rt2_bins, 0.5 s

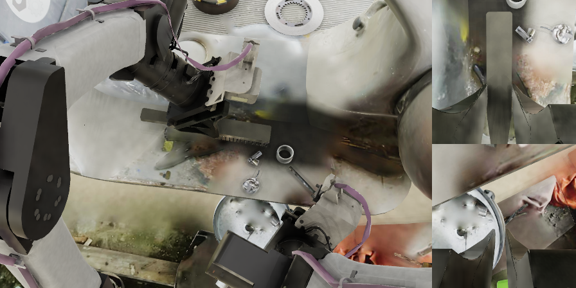R 166 -17 -26, 70 -7 -72, -34 -90 -25, 11. L 313 110 50, -1 -66 -75, -100 0 2, 27. Camera -11 20 685, 41 12 -90, 16 -99 -6

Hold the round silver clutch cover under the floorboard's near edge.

0 129 130 134 136 138 129 255 118 132 109 128 129 130 255
